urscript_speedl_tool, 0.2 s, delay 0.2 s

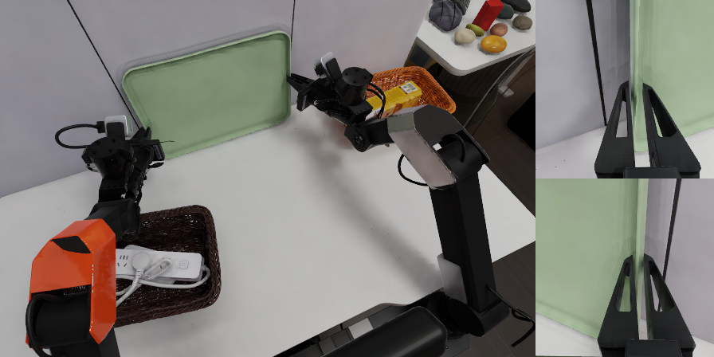R 58 519 601, -71 5 70, 70 6 71, 7. L -286 551 458, -4 23 97, 100 -4 5, 10. Camera 666, 0 86 51, 100 0 0

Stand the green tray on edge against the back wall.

speedl(in_tool([0.012, 0.003, 0.004, 0.00, 0.00, 0.00]), a=5) # right
rq_move(255) # right
speedl(in_tool([0.012, 0.001, 0.000, 0.00, 0.00, 0.00]), a=5) # left
rq_move(255) # left
